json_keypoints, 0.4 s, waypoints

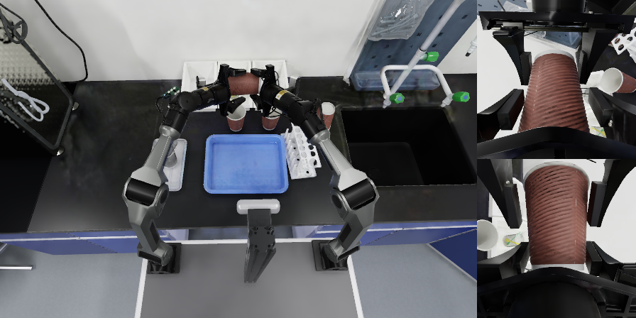R 480 -30 375, 77 54 -33, 42 -4 91, 68. L 467 14 382, 58 -75 -31, -44 3 -90, 80. Camera -144 33 1047, 46 -1 -89, -2 -100 0
{"right": {"points": [387.7, -95.1, 415.3, 461.7, -28.1, 335.5, 498.8, -31.9, 415.1]}, "left": {"points": [396.8, 104.2, 419.0, 444.6, 15.5, 337.0, 488.5, 12.4, 426.3]}}

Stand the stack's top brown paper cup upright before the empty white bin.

{"right": {"points": [388.0, -95.0, 414.6, 462.3, -28.0, 335.6, 498.8, -31.9, 413.7]}, "left": {"points": [395.9, 105.6, 422.7, 448.2, 17.8, 344.9, 486.5, 14.8, 427.4]}}
